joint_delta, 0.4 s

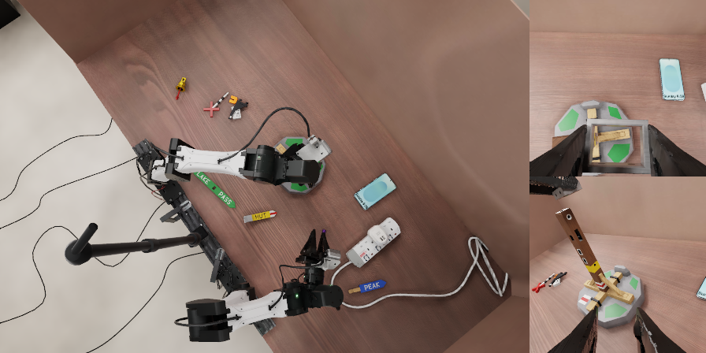R joints -27 67 33 2 -71 -11, 309 -225 223, 68 71 -19, 63 -70 -34, 24. L joints -44 119 134 -68 -25 -33, 420 -39 309, 68 -6 -73, -3 -100 6, 43. Camera 181 -132 1406, 8 12 -99, 81 -58 0

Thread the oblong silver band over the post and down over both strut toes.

R500500500500500500501 L508460450488438465489
